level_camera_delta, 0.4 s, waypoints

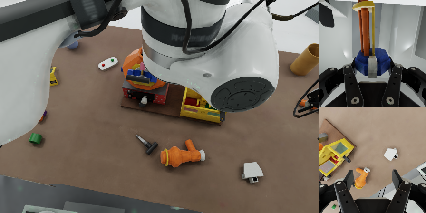R 375 462 192, -23 97 12, 49 22 -85, 75. L 168 248 451, 21 13 97, -98 6 20, 59. Camera 763, 1 89 46, 100 -1 0

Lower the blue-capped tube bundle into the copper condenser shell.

R500500500500500500501 L524519501514500502460
